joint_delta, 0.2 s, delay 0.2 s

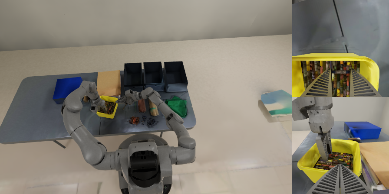R joints -24 -9 -45 -56 14 -14 57, 592 211 124, 8 89 -45, 100 -9 1, 0. L joints -40 39 142 -69 61 -58 3, 549 350 63, 6 -2 -100, 26 97 0, 43. Camera -184 -6 1325, 56 -3 -83, -7 -100 -1

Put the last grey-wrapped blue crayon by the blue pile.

L491503500496498494498493
